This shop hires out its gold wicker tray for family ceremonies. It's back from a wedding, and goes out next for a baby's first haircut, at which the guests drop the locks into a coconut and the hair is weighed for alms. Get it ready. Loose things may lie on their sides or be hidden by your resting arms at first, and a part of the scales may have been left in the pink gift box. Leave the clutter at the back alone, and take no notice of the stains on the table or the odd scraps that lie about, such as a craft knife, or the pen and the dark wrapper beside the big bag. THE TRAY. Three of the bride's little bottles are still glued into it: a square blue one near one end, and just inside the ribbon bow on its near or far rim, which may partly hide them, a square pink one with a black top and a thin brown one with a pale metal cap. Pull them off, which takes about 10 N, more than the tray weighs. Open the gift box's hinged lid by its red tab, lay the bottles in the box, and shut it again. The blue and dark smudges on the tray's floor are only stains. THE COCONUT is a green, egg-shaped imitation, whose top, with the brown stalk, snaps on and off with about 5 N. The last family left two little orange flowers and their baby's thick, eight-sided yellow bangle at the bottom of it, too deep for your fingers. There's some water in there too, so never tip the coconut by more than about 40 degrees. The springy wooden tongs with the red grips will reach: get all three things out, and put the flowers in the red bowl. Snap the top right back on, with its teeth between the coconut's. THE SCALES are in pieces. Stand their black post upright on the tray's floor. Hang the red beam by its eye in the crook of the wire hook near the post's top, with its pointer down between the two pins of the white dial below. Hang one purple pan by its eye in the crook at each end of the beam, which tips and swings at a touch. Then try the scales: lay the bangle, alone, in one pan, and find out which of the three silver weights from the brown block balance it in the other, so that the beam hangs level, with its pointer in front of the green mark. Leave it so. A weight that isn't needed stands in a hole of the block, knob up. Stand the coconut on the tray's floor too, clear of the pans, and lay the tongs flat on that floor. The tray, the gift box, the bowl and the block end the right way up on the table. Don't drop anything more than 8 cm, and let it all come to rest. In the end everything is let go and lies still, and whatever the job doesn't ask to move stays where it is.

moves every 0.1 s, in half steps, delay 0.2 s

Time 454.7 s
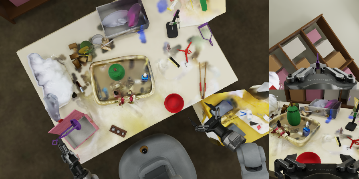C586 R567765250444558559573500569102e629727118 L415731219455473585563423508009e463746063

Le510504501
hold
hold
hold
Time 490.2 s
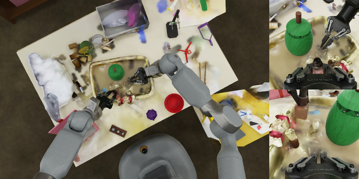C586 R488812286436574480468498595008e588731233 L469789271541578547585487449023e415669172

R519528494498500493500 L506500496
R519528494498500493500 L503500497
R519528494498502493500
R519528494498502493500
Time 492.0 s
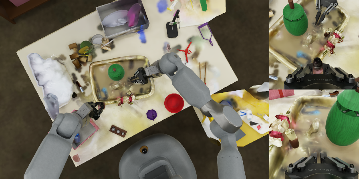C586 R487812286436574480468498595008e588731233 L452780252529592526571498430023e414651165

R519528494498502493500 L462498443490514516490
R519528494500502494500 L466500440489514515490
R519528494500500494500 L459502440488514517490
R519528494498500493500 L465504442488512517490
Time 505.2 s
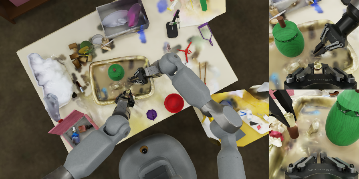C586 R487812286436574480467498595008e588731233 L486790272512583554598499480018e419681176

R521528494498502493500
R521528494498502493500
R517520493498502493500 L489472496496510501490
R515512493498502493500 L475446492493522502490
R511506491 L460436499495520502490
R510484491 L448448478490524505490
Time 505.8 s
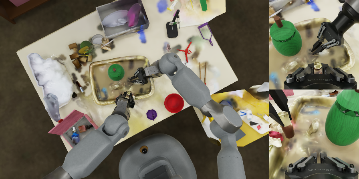C586 R488812286437575480469498595008e589731233 L485785271517585550596498472018e418677175

R504460493 L435452461489532509490e481416468
R498466499 L425464460490526509490e487416470
R495482502 L435480457492522510490
L444490453492522510490
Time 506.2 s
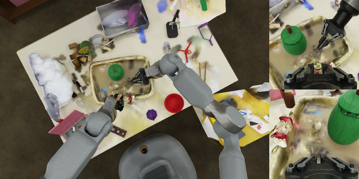C586 R489807285438576480468500595008e591730233 L474775265522589540589499454018e414663169

L446494454492520510490e502446482
L444496453492520512490e510442489
L444500453491520514490
L446504454492520512490
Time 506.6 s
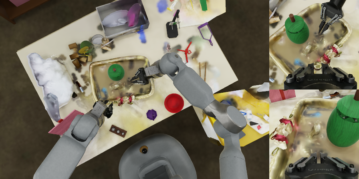C586 R489807285438576480468500595008e591730233 L462774255520593531580502440018e413652164

L445508452491520514490
L447508457492518512490e527452503
L453510459491518514490e536448512
L443512455490520518490
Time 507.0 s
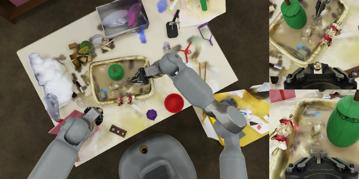C586 R489807285438576480468500595008e591730233 L452775245516596522570505429018e415645163

L457512460491518514490
L456516462490518516490
L453522457487524519490e535476522
L466516469491516514490e531480519
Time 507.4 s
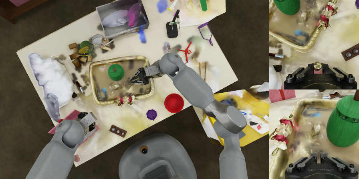C586 R489807285438576480468500595008e591730233 L442778237507599514559507419018e420639165

L464516475490516516490
L456522468488522521490
L457528466486524523490
L462530468483524524490
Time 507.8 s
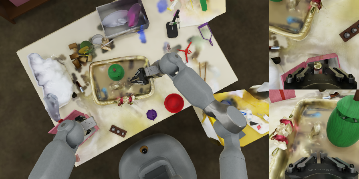C586 R489807285438576480468500595008e591730233 L433782230495600506545508411018e426636170

L469532479483524524490
L472530488483522524490e532528543
L477534494487518521490e521540537
L489538501490516518490
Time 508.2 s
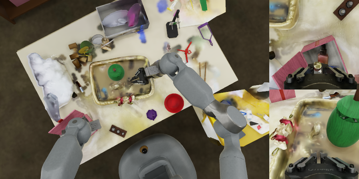C586 R489807285438576480468500595008e591730233 L426788225478597496528502404018e434639178

L497542501492508510490
L497542501e487546513
L491536501e475540500
L499520502
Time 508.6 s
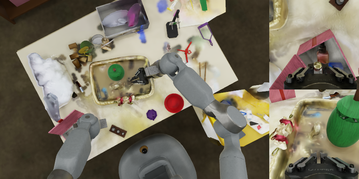C586 R489807285438576480468500595008e591730233 L425796225469595493521499402018e437647184

L501516504
Re504492506 L500520500
Re504492506 L501522496
L500516500e486518497
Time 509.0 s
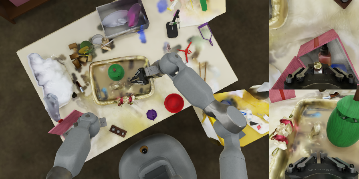C586 R489807285438576480469500595008e591730234 L425801225470595492522499402018e434652184

L499512504e485518495
L500512500
L499512502
L497512501
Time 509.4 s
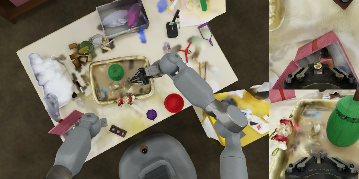C586 R489807285438576480469500595008e592729234 L425803225470595492522499402018e433655184

L499508502
L499504502502502501514
L499500502502502501512
L501500498500500500510
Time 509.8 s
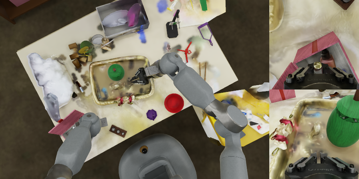C586 R489807285438576480469500595008e592729234 L425805225470595493522500402019e433657184

hold
hold
hold
hold
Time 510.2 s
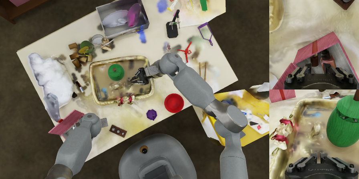C586 R489807285438576480469500595008e592729234 L425805225470595493521500402029e433656184

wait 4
R496492505499506510500 L498470499
R492484512497512520500 L498440499
R497488514497512520500 L499436504
R497486514498512518540 L501440498500496494500
R495484515495514520540 L499434496500490487500
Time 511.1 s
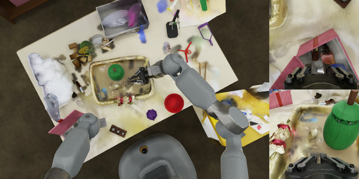C586 R487804286429569483474497597008e594731232 L424796226469595493522500402029e431649181

R497484514495514520540 L493430502503488486500e464456450
R497486514495514520540 L490434509506486483479e462466449
R497486514497514520540 L485436514506484481479
R495486515497514520539 L480434521506484481486
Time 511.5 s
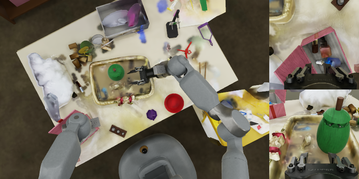C586 R485800289419557488484497599062e597734228 L423783225480598492530499405023e427641173

R499494508498508512525 L488460517504492489500
R499492510498508512512 L481464523506492489500
R494484513496512518500 L478456526506488483500
R495488513495514520500 L461442540511482480500
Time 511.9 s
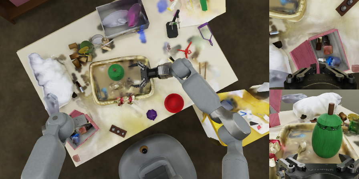C586 R484797292412547494491496600101e598737225 L421773228492599494537497407008e421637165

R495486515495514521500 L458450543512484479500
R494484517496516524500 L453458545514486477500
R495488513495514520500 L457470538512488483500
R499500504497506509500 L457492526513490481500
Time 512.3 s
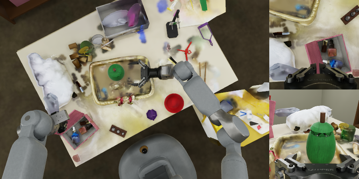C586 R482793295405531503502498600101e598740222 L413763236508600501547498412008e416639160

L464506519514492477500
L456512510513490481500
L480504510508496490500
L491508501504498493500
